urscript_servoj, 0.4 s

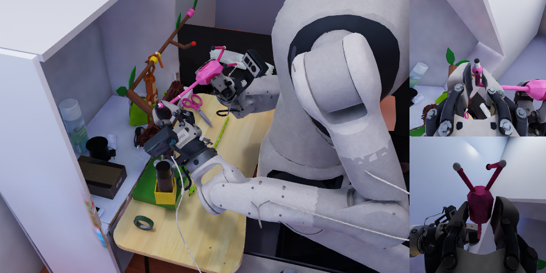R joints -98 -82 52 -104 -110 -15 -52, 262 105 472, 15 64 76, 73 -59 35, 38. L joints 124 -81 -93 -117 26 -46 1, 352 193 422, 75 -45 48, -65 -41 64, 14. Camera 53 802 957, 22 -69 -69, -95 -30 0
servoj([-1.7088, -1.4345, 0.9109, -1.8070, -1.9284, -0.2570, -0.9021]) # right
rq_move(179) # right
servoj([2.1706, -1.4089, -1.6244, -2.0377, 0.4609, -0.7976, 0.0100]) # left
rq_move(227) # left

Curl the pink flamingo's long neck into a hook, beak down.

servoj([-1.7138, -1.4060, 0.9106, -1.8592, -1.9200, -0.2720, -0.8165]) # right
rq_move(255) # right
servoj([2.2001, -1.4994, -1.6545, -2.0781, 0.8913, -0.7764, 0.2643]) # left
rq_move(255) # left
